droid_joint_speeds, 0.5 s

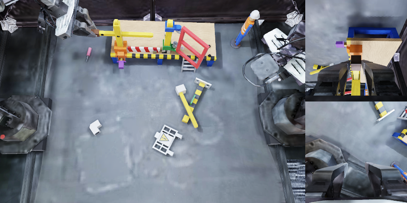R joints -34 -37 37 0 88 -61, 94 -326 211, 1 1 -100, 89 46 1, 32. L joints 62 -2 25 -33 59 -100, 275 201 162, -5 -50 -86, 100 -6 -2, 17. Camera -177 20 787, 31 -1 -95, -3 -100 0

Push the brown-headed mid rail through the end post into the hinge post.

[0.00, 0.00, 0.00, 0.00, 0.00, 0.00, 0.49, -0.07, 0.03, -0.04, 0.01, -0.03, -0.07, 1.00]
